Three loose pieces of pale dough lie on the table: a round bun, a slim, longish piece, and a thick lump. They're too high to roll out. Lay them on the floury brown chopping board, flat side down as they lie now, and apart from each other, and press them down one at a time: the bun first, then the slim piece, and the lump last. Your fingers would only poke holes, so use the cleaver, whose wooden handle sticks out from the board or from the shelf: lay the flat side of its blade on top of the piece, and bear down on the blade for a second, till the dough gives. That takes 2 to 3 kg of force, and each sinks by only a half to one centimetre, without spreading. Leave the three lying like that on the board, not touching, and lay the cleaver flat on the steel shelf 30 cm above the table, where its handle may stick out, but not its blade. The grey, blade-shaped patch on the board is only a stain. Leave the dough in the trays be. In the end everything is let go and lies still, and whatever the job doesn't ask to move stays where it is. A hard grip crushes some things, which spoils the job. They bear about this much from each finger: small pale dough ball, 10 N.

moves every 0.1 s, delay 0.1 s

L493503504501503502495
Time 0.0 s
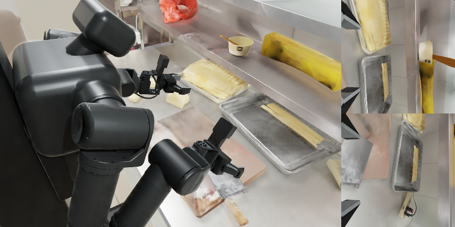C539 R551658391563559550562501421107e459651322 L523653500591524534535500406107e396653449

L487507508502507504495
L477512515503511507500e471485536
L472515518503513509500e467480542
L480511515504507507500
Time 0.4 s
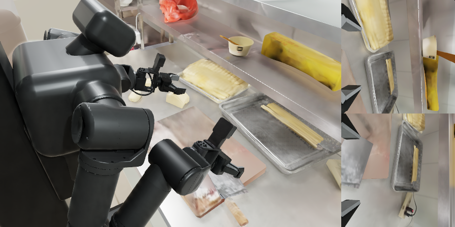C539 R551658391563559550562501421107e459651322 L516657504593531520519504402102e389649457

L481510514503507506500
L476514514503513508500
L480510516503508506500
L480510515503507506500
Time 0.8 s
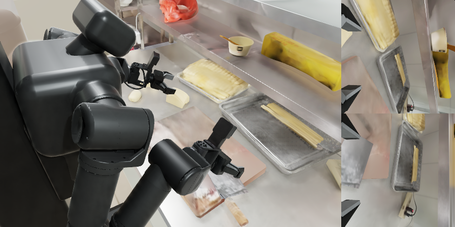C539 R551658391563559550562501421107e459651322 L508661509592538510507510401102e382643467

L475514514503512508500
L481511515503508506500
L481511514502508506500
L475513514503512508500
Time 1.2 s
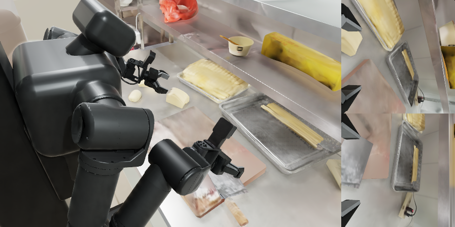C539 R551658391563559550562501421107e459651322 L501665513589546497490512401102e377637474

L481510515503507506500
L481511514502508506500
L475514514503513508500
L481510515503507506500
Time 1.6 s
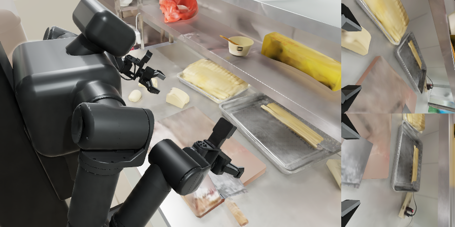C539 R551658391563559550562501421107e459651322 L492670518583554485473515405102e375631481

L481510514502507506500
L475513514503513508500
L482510515503508506500
L481510514503508506500
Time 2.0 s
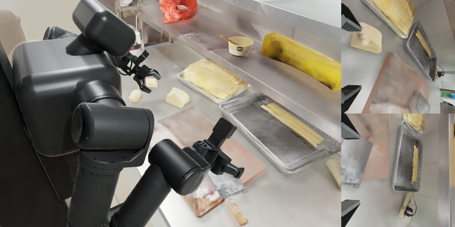C539 R551658391563559550562501421107e459651322 L484674524575562477460515409102e375625487

L475513514503513508500
L482510513502508506500
L482510513502507506500
L475513515503512508500
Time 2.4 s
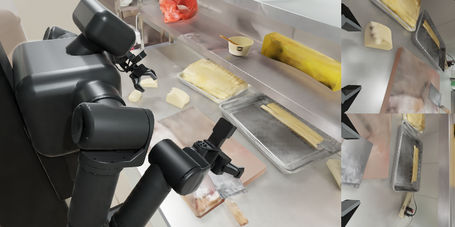C539 R551658391563559550562501421107e459651322 L476678527565569469446513417102e376621492

L483509514503508505500
L483509513503508505500
L475513514503513508500
L483509513502508506500
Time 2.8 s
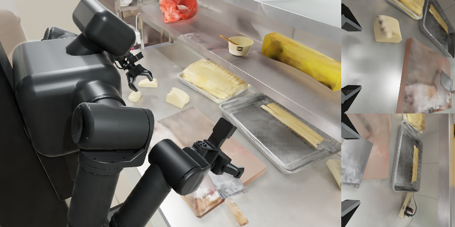C539 R551658391563559550562501421107e459651322 L467682533553576462432511428102e379617497

L483509513502508506500
L477512514503512507500
L483508514503508505500
L487507511502506504500
